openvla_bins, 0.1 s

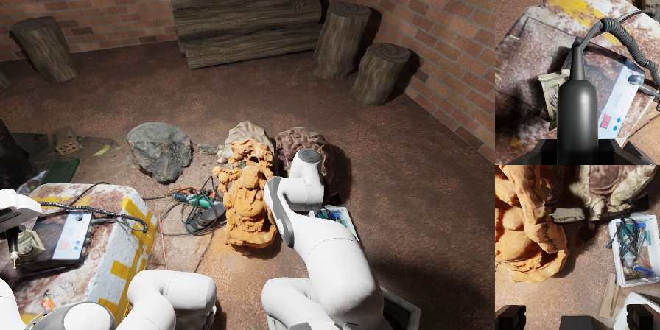R 186 141 896, 2 60 80, 100 2 -4, 77. L -693 197 677, -4 60 80, 83 -42 36, 28. Camera 1259, 0 -63 -78

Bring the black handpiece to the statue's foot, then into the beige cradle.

128 128 128 128 128 128 253 122 132 132 129 124 123 0
